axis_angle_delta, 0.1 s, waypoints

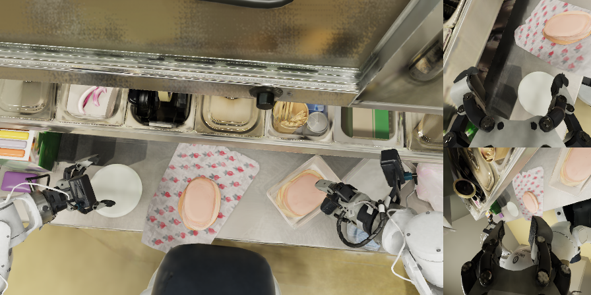R 315 -216 356, 44 50 -74, -49 -55 -67, 44. L 333 285 185, 54 -69 -48, -83 -35 -43, 111. Camera 184 -18 1118, 26 2 -96, 8 -100 0

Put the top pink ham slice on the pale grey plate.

right position: 0.0 0.0 0.0; rotation: -0.27 0.10 -0.96 0.4; gripper: 4.4
left position: -0.6 -4.3 -2.8; rotation: 0.54 -0.16 -0.82 18.4; gripper: 10.8
